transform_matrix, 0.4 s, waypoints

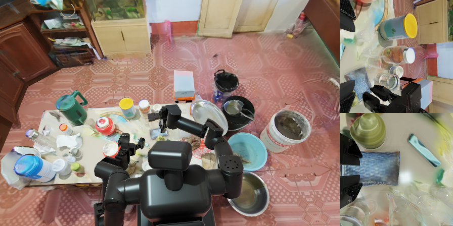R 479 44 63, -4 25 -97, 99 16 0, 18. L 368 211 223, 80 -16 -58, -19 -98 1, 82. Camera -123 16 1335, 50 -3 -87, -10 -100 -2
right matrix: -0.153 0.988 -0.037 0.479 0.954 0.157 0.254 0.044 0.256 0.003 -0.967 0.063; gripper: 0.018
left matrix: 0.571 -0.189 0.799 0.368 -0.101 -0.982 -0.160 0.211 0.815 0.011 -0.580 0.223; gripper: 0.082

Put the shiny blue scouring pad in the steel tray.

right matrix: -0.151 0.988 -0.039 0.474 0.955 0.156 0.251 0.059 0.254 0.001 -0.967 0.042; gripper: 0.017
